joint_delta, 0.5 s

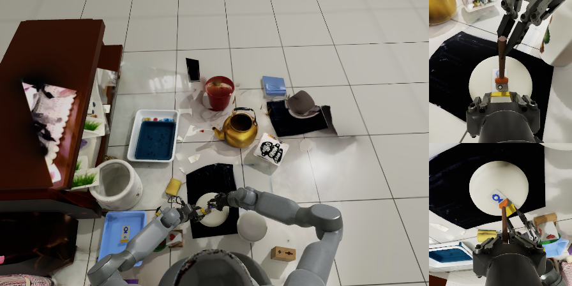R joints -2 54 -71 80 -131 14 17, 455 17 162, 16 61 -77, -96 27 1, 12. L joints 40 -58 26 -73 -18 24 22, 437 53 59, 29 -50 -82, -86 -50 0, 43. Camera 66 -1 1542, 48 -2 -88, -4 -100 0

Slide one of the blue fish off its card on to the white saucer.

R498505499492498495502488 L490506522501481494488490
